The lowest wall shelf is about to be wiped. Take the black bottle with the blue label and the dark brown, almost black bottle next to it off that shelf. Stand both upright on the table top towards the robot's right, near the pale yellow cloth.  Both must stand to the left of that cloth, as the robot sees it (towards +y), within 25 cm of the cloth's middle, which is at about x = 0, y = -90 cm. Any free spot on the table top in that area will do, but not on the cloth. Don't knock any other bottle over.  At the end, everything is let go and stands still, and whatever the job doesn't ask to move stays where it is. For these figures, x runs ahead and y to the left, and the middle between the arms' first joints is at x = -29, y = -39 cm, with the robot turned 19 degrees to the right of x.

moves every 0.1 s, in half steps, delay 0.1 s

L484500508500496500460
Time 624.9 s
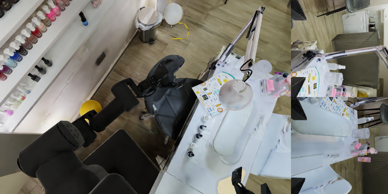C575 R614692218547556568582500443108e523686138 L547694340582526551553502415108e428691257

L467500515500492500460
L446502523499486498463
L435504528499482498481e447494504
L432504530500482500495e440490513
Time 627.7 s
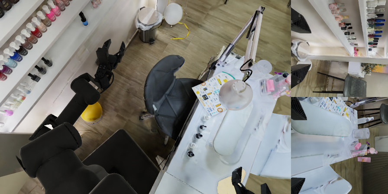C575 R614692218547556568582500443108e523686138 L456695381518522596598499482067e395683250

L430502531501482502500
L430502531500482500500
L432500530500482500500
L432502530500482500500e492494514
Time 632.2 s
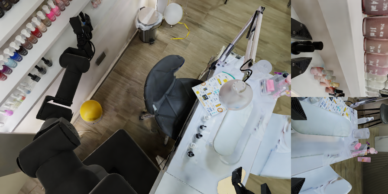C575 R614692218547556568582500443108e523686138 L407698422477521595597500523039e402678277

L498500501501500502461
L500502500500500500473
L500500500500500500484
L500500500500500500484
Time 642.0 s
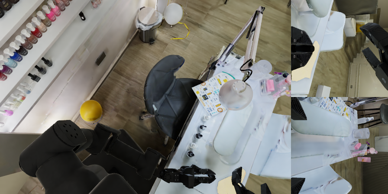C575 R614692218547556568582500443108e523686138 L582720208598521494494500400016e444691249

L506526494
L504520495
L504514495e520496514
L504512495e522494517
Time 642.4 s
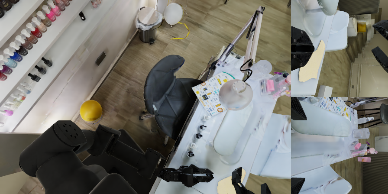C575 R614692218547556568582500443108e523686138 L582725207598521494494499400016e445691248

L506510499
L502506499
L503504498
L503506498
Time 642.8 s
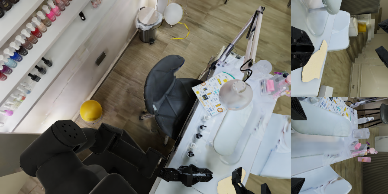C575 R614692218547556568582500443108e523686138 L582728207598521494494500400016e448690250

L502508499e516496511
Le513496513
hold
hold
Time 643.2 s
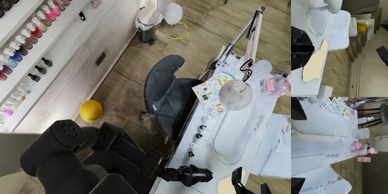C575 R614692218547556568582500443108e523686138 L583728207598521494494500400016e449690251

hold
L501500502502500499528
L501500502500500500528
L500500500500500500524
L502498499500500500509
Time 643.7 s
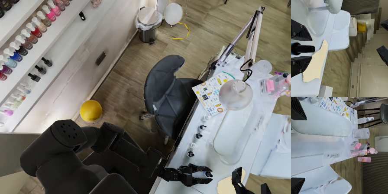C575 R614692218547556568582500443108e523686138 L583729207598521494494500400041e449690251

hold
hold
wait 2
L496480500
L488464500
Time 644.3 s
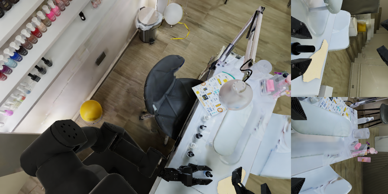C575 R614692218547556568582500443108e523686138 L583727207598521494494500400043e448690253

L477434505499498503500
L467414508
L463406527498494501500
L459420548499486503500
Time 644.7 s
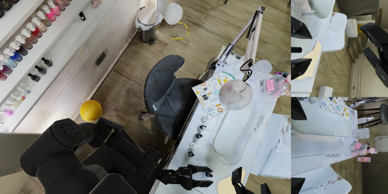C575 R614692218547556568582500443108e523686138 L577712210597523497497501400043e443690258

L464448560498482501500
L471472560497482499500e473498526
L472492562499482503500e478496525
L477488563500482500500
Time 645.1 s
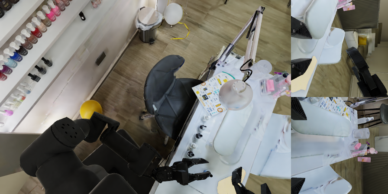C575 R614692218547556568582500443108e523686138 L571705221597524509509500400043e438690263

L478490567500482500500
L476498564498482501500
L476498564498480501500
L475498567498480501500
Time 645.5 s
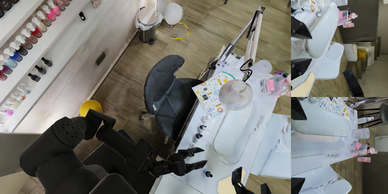C575 R614692218547556568582500443108e523686138 L566702236594524524524500403043e433689266

L476498564500482500500
L474498565500480500500
L472496566500480500500
L473496563498482501500
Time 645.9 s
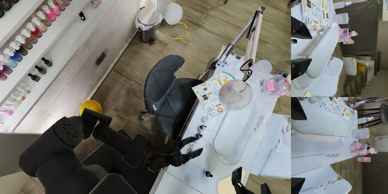C575 R614692218547556568582500443108e523686138 L561701250590523537538501407043e428689267

L471498564498482501500
L468498566500480500500
L468498564500480500500
L470498563498482501500
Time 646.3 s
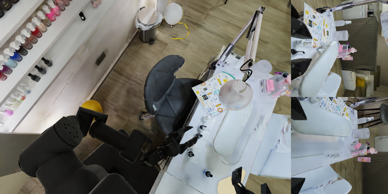C575 R614692218547556568582500443108e523686138 L556700262585523547549500413043e424688268

L468498564498482501500
L468498564500482500500
L467500562500482500500
L464500564500480500500e476498491
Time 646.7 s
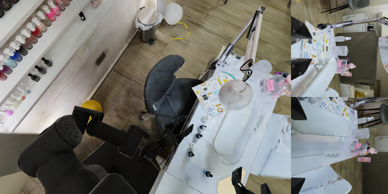C575 R614692218547556568582500443108e523686138 L549699277577523559561500421043e420688268

L465498561500482500500e478500490
L462498561498482501500
L461498563498480501500
L462500561500482500500
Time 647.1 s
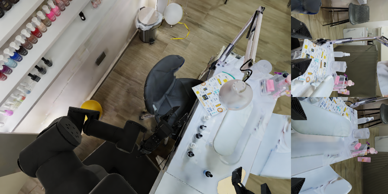C575 R614692218547556568582500443108e523686138 L543698288569523568570500429043e417687268

L462500561500482500500
L460500562500482500500
L463498558500482500500
L458500558500482500500
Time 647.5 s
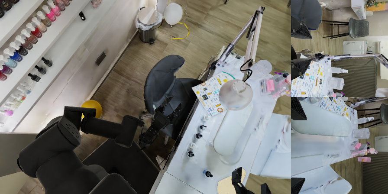C575 R614692218547556568582500443108e523686138 L535697302558523578580500440043e413686269

L456500559500482500500
L458500558498484501500e481500484
L457500556498484501500e481500481
L451500558500482500500
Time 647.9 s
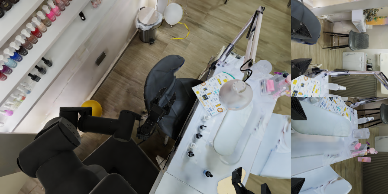C575 R614692218547556568582500443108e523686138 L527696314549523584586500450043e410685268

L454500556500482500500
L454502556500482500500
L453502557500484500500
L452504555501484502500e487502482
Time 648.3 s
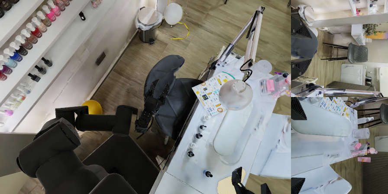C575 R614692218547556568582500443108e523686138 L518695325538523589592499461043e408685267

L452502555501484502500e490504476
L449506554498482501500
L451504553498484501500
L449504552498484501500
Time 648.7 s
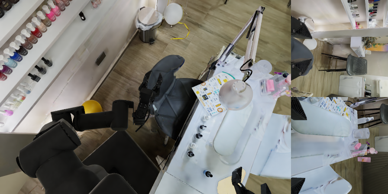C575 R614692218547556568582500443108e523686138 L508695336528523593596500471043e406685265

L446502554500484500500e492500486
L448502553500484500500e494502483
L446506549501484502500
L444506550501484502500
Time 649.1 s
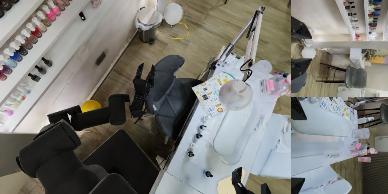C575 R614692218547556568582500443108e523686138 L498694347518522596598500482043e404685264

L446506549498484501500
L446502549498486501500
L444502550501486502500e497502488
L443504549501486502500e501504483
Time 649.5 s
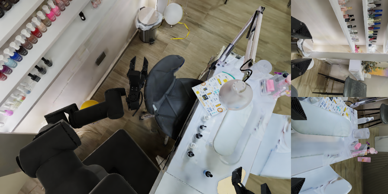C575 R614692218547556568582500443108e523686138 L488694357508521597600500492043e403684264

L441508545498484501500
L440506548500484500500
L443506544500486500500
L443504544500486500500
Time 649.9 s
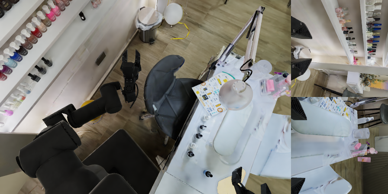C575 R614692218547556568582500443108e523686138 L478694365499522598600500502043e403684263

L441504545501486502500
L443502544501488502500
L442502542500488500500
L438502545500486500500e502500499
